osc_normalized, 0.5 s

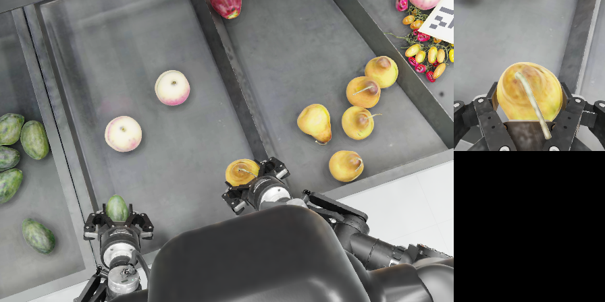R 287 -85 102, 54 24 -81, 42 -91 1, 74. L 270 195 106, 66 7 -75, 19 95 25, 52. Camera 85 -4 1309, 21 -5 -98, -22 -98 0

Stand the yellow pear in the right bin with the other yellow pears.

[-0.003, 0.001, 0.010, 0.007, -0.011, 0.003, -0.45, -0.010, 0.007, 0.001, -0.007, 0.004, -0.004, 0.05]
